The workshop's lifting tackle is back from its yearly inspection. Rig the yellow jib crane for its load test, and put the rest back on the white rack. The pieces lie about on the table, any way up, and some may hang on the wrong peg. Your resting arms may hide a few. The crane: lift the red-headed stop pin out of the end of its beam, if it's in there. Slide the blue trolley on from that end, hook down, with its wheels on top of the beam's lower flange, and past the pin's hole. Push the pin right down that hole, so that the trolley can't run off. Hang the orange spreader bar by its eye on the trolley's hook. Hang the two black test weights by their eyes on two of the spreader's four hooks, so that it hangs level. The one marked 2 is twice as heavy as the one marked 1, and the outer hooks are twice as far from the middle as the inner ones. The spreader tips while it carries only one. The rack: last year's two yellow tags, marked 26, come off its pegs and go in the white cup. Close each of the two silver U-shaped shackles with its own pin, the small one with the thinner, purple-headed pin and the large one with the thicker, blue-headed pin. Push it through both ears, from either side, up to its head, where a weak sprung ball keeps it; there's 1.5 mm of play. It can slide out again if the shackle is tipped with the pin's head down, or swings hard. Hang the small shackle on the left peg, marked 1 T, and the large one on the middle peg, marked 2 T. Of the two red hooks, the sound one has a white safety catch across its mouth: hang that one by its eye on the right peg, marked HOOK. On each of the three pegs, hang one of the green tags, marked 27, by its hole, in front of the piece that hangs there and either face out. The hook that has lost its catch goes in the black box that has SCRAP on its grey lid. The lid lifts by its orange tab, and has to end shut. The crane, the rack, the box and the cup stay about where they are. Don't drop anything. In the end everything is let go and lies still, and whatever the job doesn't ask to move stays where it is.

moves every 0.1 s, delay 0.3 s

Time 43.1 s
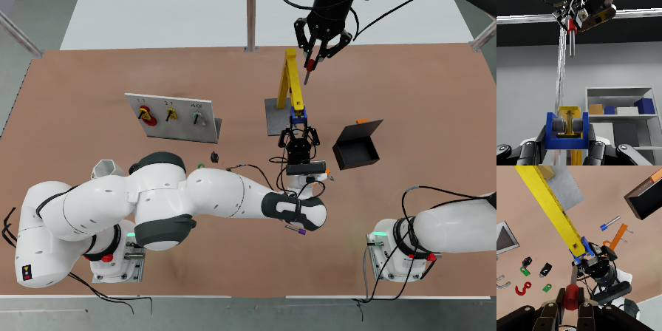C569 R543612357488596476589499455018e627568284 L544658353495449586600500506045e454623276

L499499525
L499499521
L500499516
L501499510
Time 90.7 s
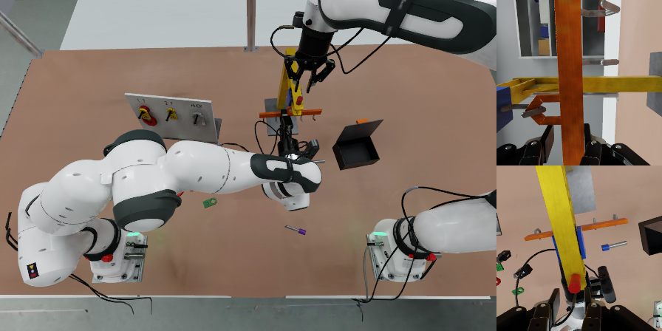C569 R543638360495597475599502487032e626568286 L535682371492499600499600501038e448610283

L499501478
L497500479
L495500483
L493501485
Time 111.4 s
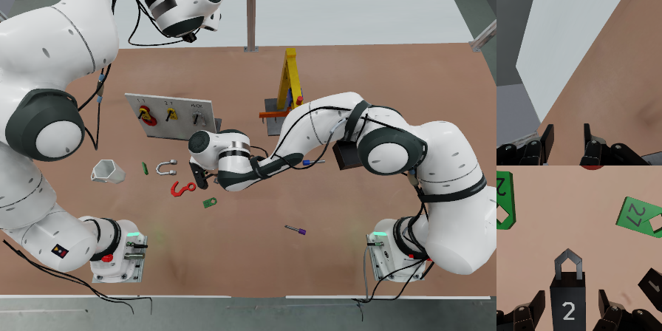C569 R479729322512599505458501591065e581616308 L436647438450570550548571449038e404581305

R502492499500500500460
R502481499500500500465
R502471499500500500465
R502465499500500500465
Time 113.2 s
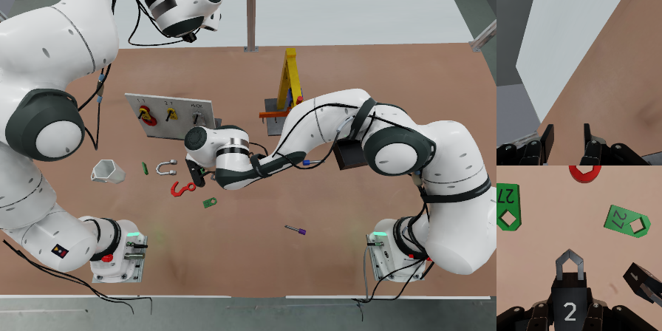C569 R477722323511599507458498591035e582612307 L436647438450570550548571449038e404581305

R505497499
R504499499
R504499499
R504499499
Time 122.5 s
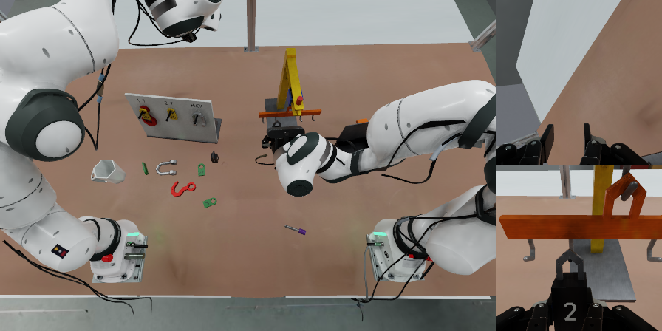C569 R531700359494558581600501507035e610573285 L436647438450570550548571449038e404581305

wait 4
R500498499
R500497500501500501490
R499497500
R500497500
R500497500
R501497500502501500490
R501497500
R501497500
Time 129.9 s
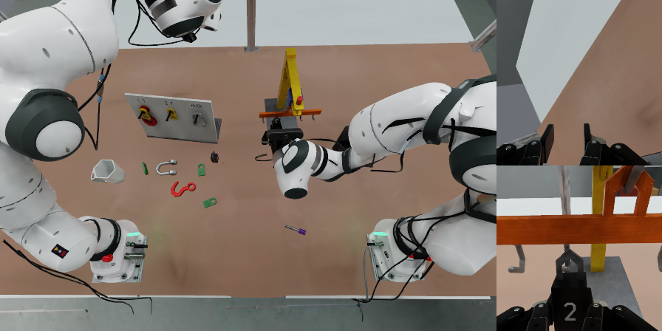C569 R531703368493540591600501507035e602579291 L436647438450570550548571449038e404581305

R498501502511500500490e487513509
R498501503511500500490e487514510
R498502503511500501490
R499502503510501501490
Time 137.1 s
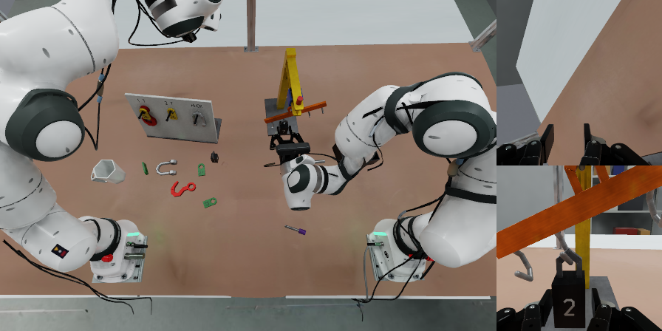C569 R539708370493513599600499507049e601593310 L436647438450570550548571449038e404581305

R503503493
R502503493e506511515
R501503492e508513518
R502504491
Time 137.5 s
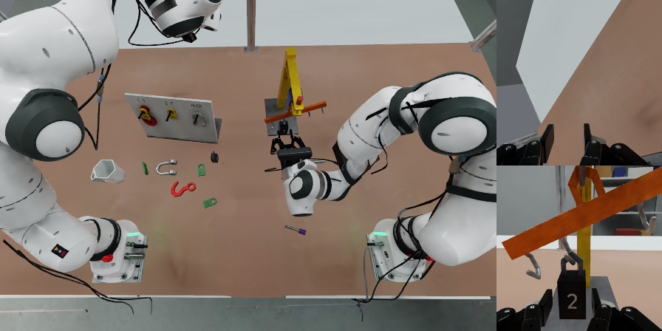C569 R540706364492513599600500508049e603592311 L436647438450570550548571449038e404581305

R501508493
R499509496
R498508498e503515516
R497507499e503514515
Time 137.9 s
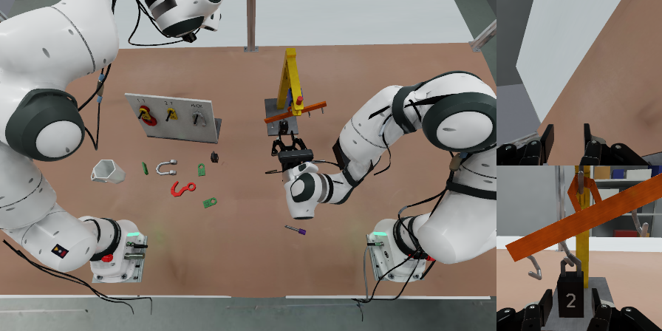C569 R541704362493512599600499508049e605593312 L436647438450570550548571449038e404581305

R497508500
R497509501
R496508501
R496508501
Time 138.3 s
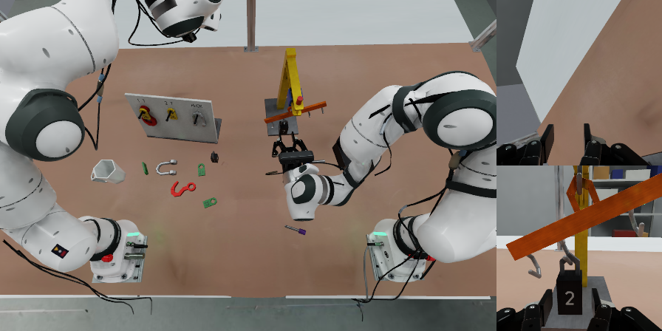C569 R541704361493513599600499507049e605593313 L436647438450570550548571449038e404581305

R495507501
R495507501
R495507501
R495507501
R495507501
R496507501
R497507501
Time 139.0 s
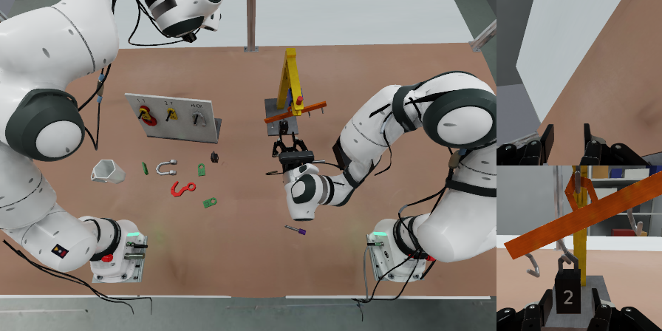C569 R541705361493513599600499507049e606594314 L436647438450570550548571449038e404581305

R497505502
R496502502
R495500502
R495500503
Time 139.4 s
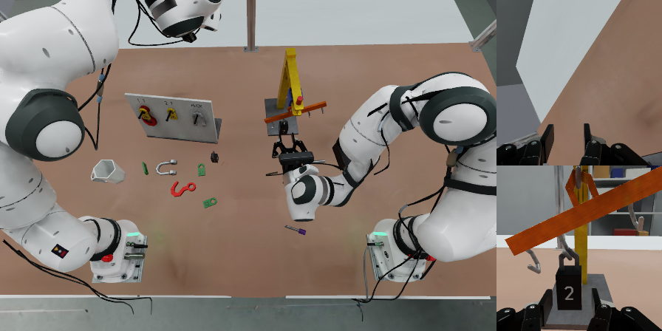C569 R541706360493513599600499507049e606596316 L436647438450570550548571449038e404581305

R496500503
R497500503
R497501502
R497501502
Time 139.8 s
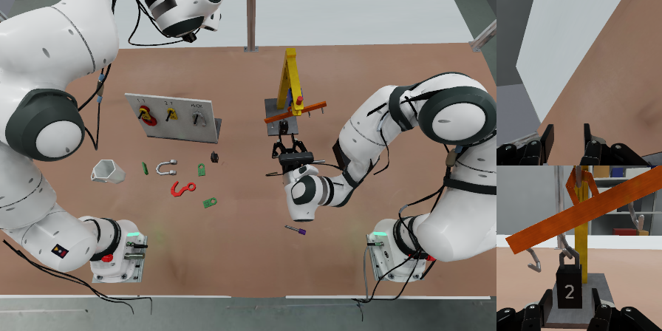C569 R541706360493513599600499507049e606596316 L436647438450570550548571449038e404581305

R497501502
R497501502
R497501502
R498502501
R498502501
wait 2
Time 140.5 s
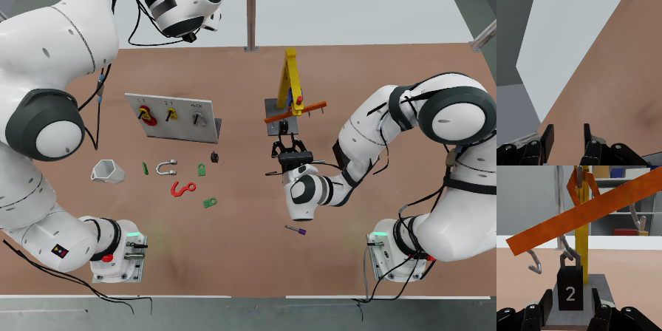C569 R540706361493513599600500507049e606596316 L436647438450570550548571449038e404581305

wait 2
R488499495497499500508
R477498491494498500508
R465499483490499499507
R461501479488501498500e499506505
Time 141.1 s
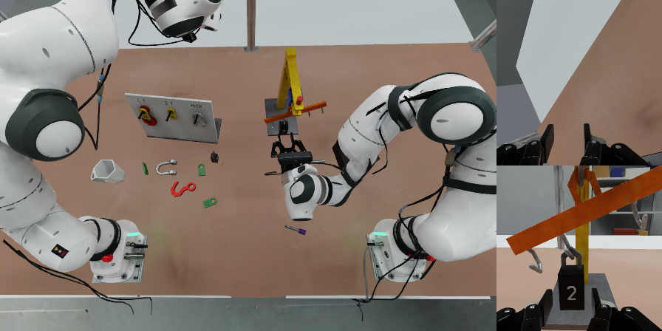C569 R540706361493513599600500507049e606597316 L436647438450570550548571449038e404581305

R461504476486504498500e496511507
R475507483488504498500
R475512484488505498500
R473514483487505498500
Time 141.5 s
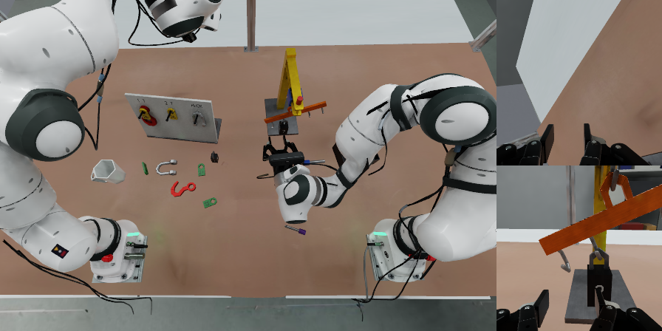C569 R528704356490520598599499510057e605597316 L436647438450570550548571449038e404581305

R466513479486505498500
R473510482489504498500
R469509479490504498500
R466510477490504498500
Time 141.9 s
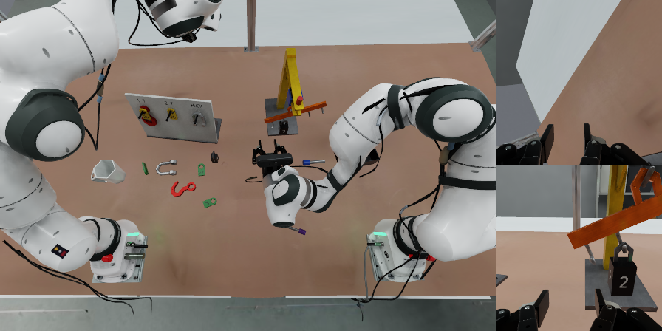C569 R520705352493528596600499508057e603600318 L436647438450570550548571449038e404581305

R460511474489504498500
R469509478491503498500
R467510478491503499500
R465511478490504499500
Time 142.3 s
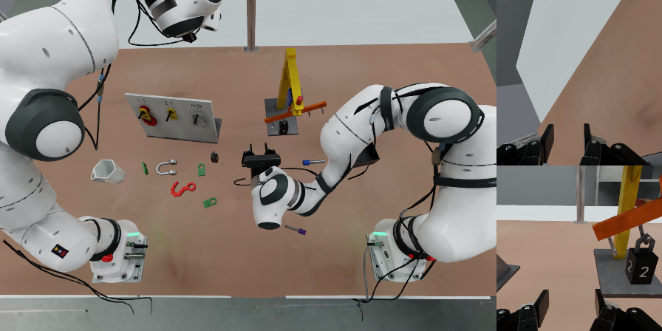C569 R509706347496537593600498505057e599605318 L436647438450570550548571449038e404581305

R460512476490504499500
R468510479491504498500
R466512478491504499500
R463513478491504499500
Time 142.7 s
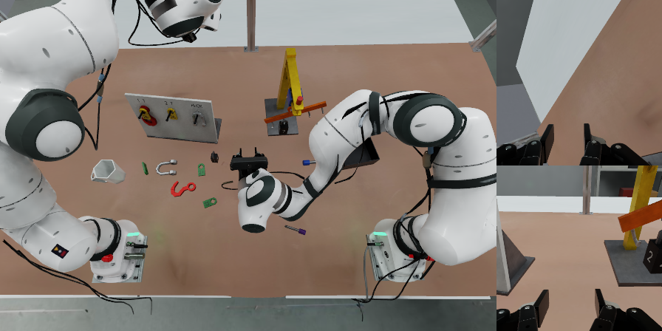C569 R499707343498542591600498503057e593610317 L436647438450570550548571449038e404581305

R458513476491505499500
R467512479492504499500
R465514479492505499500
R463515480492505499500
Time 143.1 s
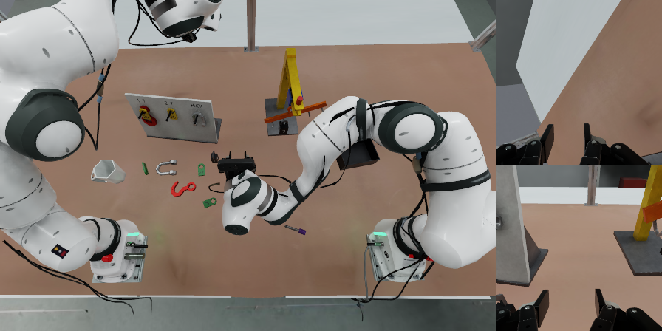C569 R489708340500547588600498501057e587615314 L436647438450570550548571449038e404581305

R461515480492505499500
R467514481493505499500e472520473
R470515483493505500500e475519473
R474514486494504500500
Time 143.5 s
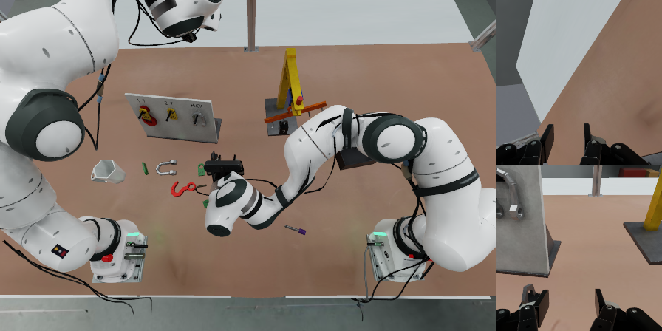C569 R478710337502552586600498498057e580622310 L436647438450570550548571449038e404581305

R475513488494503501500
R478512488495503501500
R484510488495502501500
R486510488496502501500
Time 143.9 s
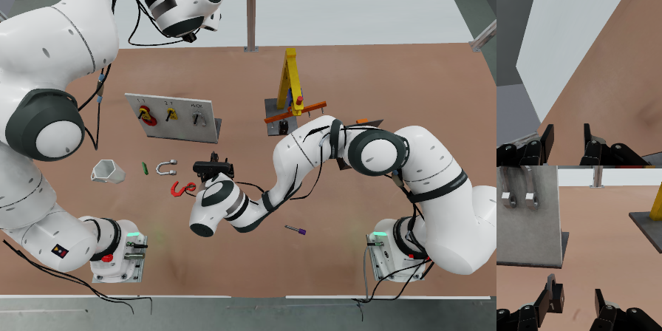C569 R471714336506555583600498494057e575628306 L436647438450570550548571449038e404581305

R487509489496502501500
R487509489496502501500
R487509489496502501500
R489507488496501501500
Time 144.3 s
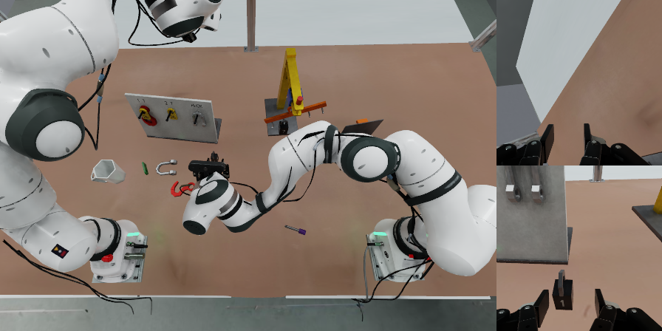C569 R468716337507557582600499492057e573632303 L436647438450570550548571449038e404581305

R490507488496501501500
R491507489496501501500
R491505488497500501500
R492504487
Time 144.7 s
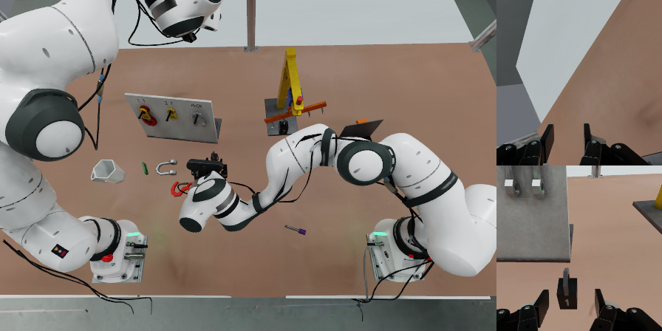C569 R467718337509559581599499490057e571634302 L436647438450570550548571449038e404581305

R493503486
R493502485
R493501486
R493501486
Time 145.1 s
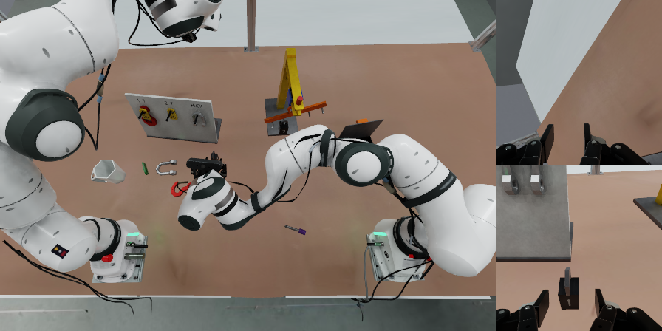C569 R466719338509559580599500489057e571635302 L436647438450570550548571449038e404581305

R493501486
R493501486
R494500488
R496498492
R499497497
R500497501
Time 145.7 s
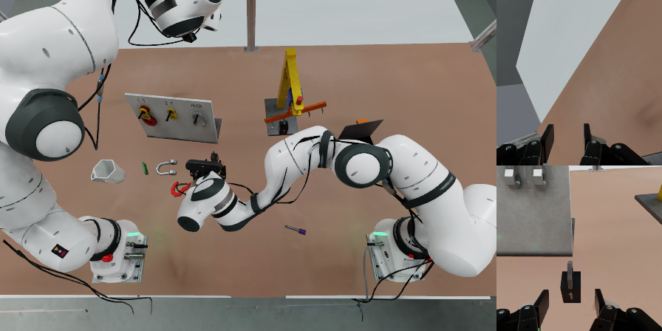C569 R465720335508561579599500490057e570635301 L436647438450570550548571449038e404581305

R501498502
R502498502
R501498501
R501498500
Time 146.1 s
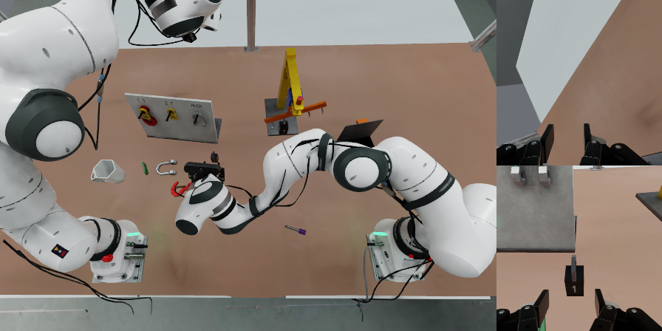C569 R464720334508561579599500490057e570635299 L436647438450570550548571449038e404581305

R501498500
R501498500
R501498500
R501497500
R501497501
R501497501
R502501506
R502505511
R503510516499500500500
R503512518
R503512517
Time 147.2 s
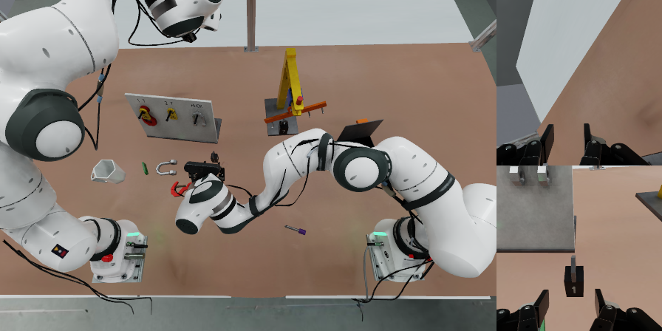C569 R464720335508561579599500489057e570635299 L436647438450570550548571449038e404581305

R503511513
R502511510
R501511507
R501512507
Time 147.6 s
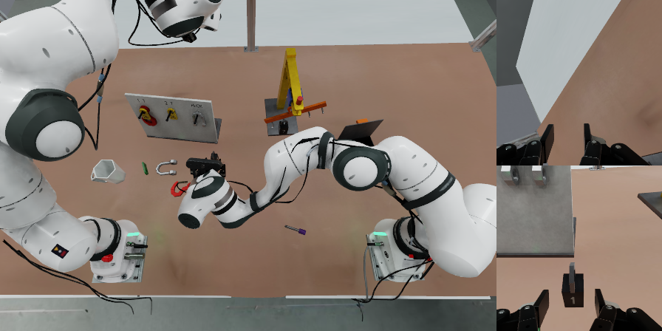C569 R465722340508560579599500489057e570636300 L436647438450570550548571449038e404581305

R501512506
R501512507
R501512507
R500511506
